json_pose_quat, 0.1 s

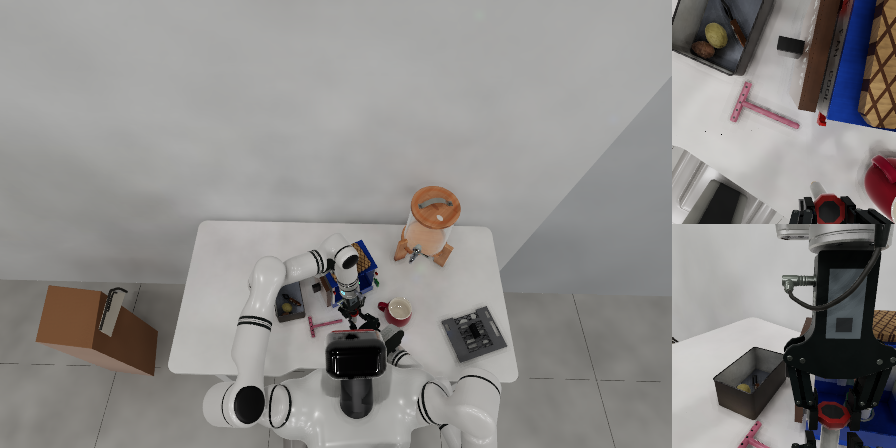R 278 -32 147, 70 51 -50, 58 -81 -1, 33. L 294 -21 171, -16 -12 -98, 58 -81 0, 30. Camera -93 44 1396, 50 -1 -87, -3 -100 0
{"right": {"position": [0.278, -0.032, 0.147], "rotation": [0.157, -0.827, -0.262, -0.473], "gripper": 0.033}, "left": {"position": [0.294, -0.021, 0.171], "rotation": [0.032, 0.948, 0.304, -0.094], "gripper": 0.030}}

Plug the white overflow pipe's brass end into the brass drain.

{"right": {"position": [0.283, -0.029, 0.141], "rotation": [0.158, -0.829, -0.259, -0.470], "gripper": 0.034}, "left": {"rotation": [0.033, 0.947, 0.304, -0.094], "gripper": 0.000}}
